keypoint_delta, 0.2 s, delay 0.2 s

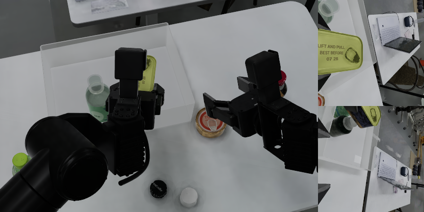R 127 649 427, -42 50 76, 88 0 48, 74. L -40 653 433, 6 59 81, 100 0 -8, 61. Camera 867, 0 85 52, 100 0 0

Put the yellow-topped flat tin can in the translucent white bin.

R500500500504500502496500498 L438479529492499498525499502
